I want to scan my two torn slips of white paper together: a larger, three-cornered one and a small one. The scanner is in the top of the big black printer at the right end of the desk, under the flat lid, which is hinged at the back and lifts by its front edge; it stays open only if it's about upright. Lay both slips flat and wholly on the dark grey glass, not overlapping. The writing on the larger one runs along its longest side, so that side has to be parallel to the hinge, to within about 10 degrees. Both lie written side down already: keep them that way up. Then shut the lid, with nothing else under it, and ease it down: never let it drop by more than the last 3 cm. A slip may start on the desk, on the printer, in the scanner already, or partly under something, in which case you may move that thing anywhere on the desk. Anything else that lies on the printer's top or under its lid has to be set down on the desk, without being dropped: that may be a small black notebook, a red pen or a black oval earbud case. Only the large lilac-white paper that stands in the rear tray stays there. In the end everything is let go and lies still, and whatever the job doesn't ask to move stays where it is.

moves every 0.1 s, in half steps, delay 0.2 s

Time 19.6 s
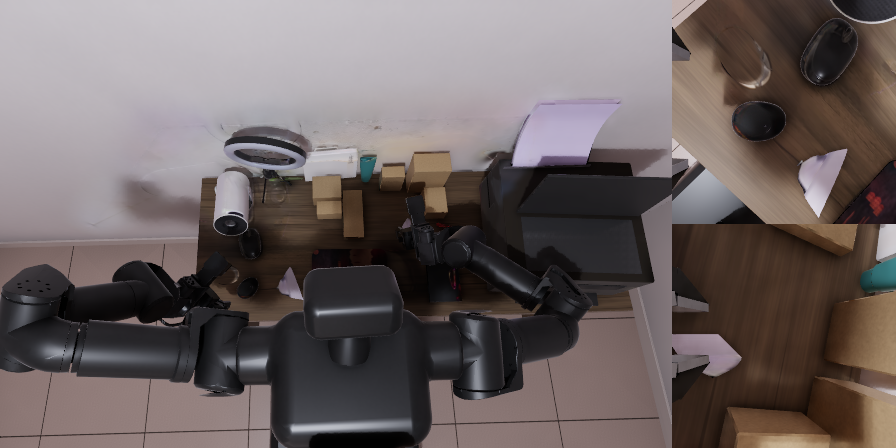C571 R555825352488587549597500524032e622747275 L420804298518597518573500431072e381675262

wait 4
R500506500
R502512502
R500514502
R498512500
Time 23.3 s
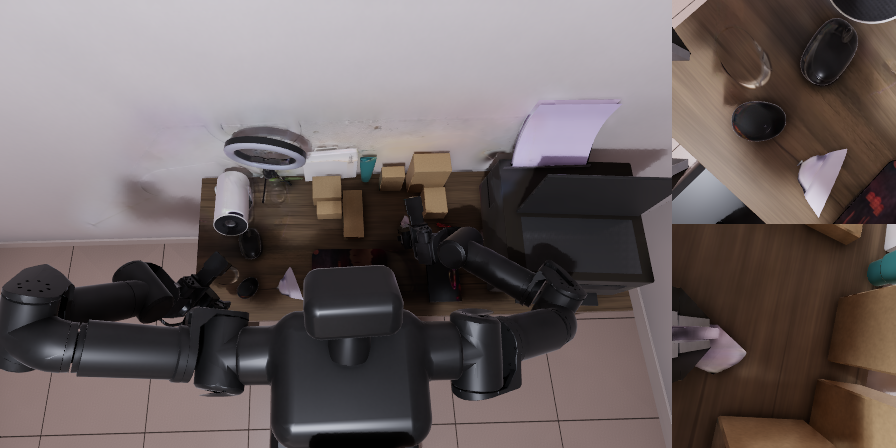C571 R555831354488586550597500524010e621746279 L420804298518597518573500431072e381675262

R497454506
R498472504
R498488504
R498496502
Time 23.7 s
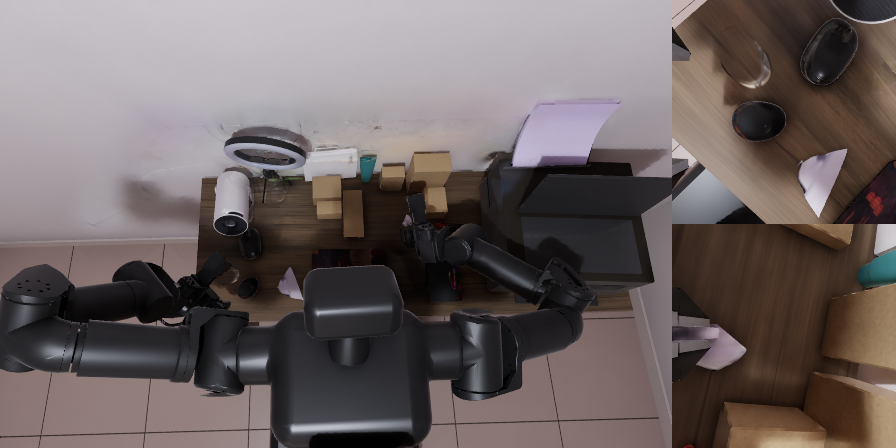C571 R556825354489586549597499524010e623743279 L420804298518597518573500431072e381675262

R498496502
R498496502
R498496502
R500498502
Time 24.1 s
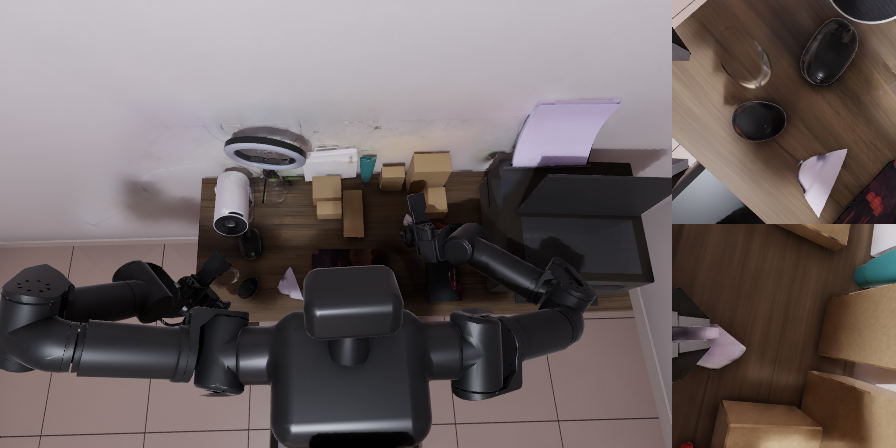C571 R556824354489586549597499524010e623743279 L420804298518597518573500431072e381675262

R500498502
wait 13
R492474499
R484448498
R479408496
R479386490
R501370486502496500491
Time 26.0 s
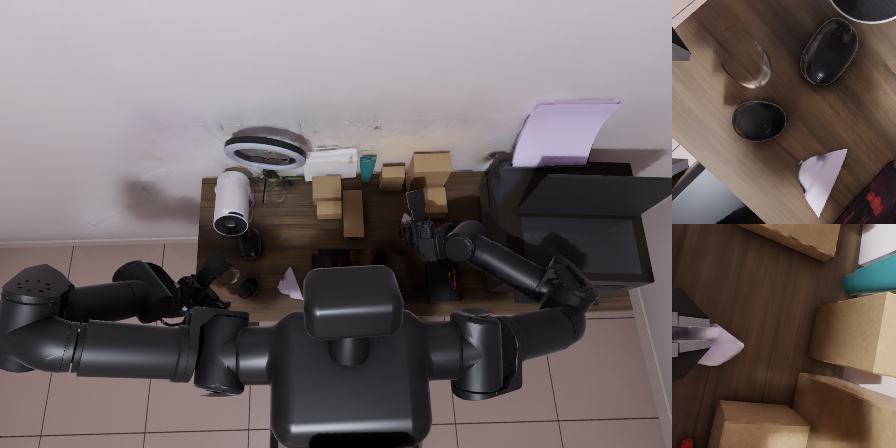C571 R554817353489586549597499524010e624740279 L420804298518597518573500431072e381675262

R522366480e544404494
R562380478e555370466
R586394473504498500491
R611422466502496498491
